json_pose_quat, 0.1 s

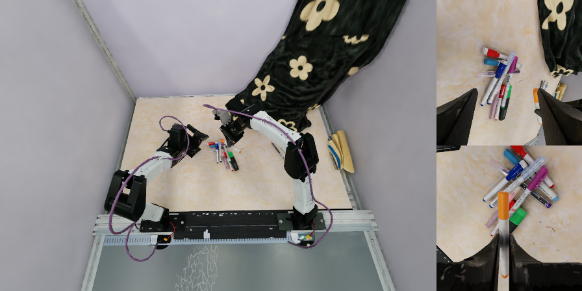R 341 -3 117, 10 47 -88, 76 -61 -25, 12. L 357 131 107, 70 -35 -62, 39 -54 75, 81. Camera -159 27 963, 50 2 -87, -1 -100 -3
{"right": {"position": [0.341, -0.003, 0.117], "rotation": [0.203, -0.885, -0.394, -0.145], "gripper": 0.012}, "left": {"position": [0.357, 0.131, 0.107], "rotation": [0.332, 0.830, 0.346, 0.284], "gripper": 0.081}}

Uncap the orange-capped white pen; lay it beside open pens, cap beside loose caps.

{"right": {"position": [0.299, -0.003, 0.132], "rotation": [0.259, -0.898, -0.325, -0.147], "gripper": 0.000}, "left": {"position": [0.360, 0.071, 0.130], "rotation": [0.474, 0.750, 0.370, 0.277], "gripper": 0.082}}
